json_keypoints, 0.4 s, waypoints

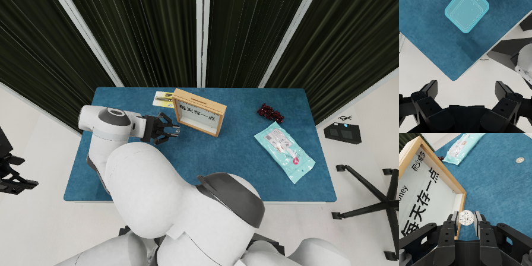R 455 151 160, 21 -76 -61, -88 12 -45, 24. L 208 502 341, -1 -3 -100, -63 -78 3, 85. Camera 160 20 826, 40 3 -91, 9 -100 1
{"right": {"points": [428.8, 242.3, 233.7, 473.8, 148.4, 170.2, 435.2, 153.5, 150.3]}, "left": {"points": [208.5, 505.1, 460.6, 174.6, 460.9, 342.1, 240.7, 542.4, 339.3]}}

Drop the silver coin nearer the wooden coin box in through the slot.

{"right": {"points": [413.6, 233.5, 262.7, 473.5, 137.4, 221.6, 456.1, 132.2, 213.3]}, "left": {"points": [208.4, 505.3, 460.6, 174.7, 461.0, 342.0, 240.7, 542.5, 339.2]}}
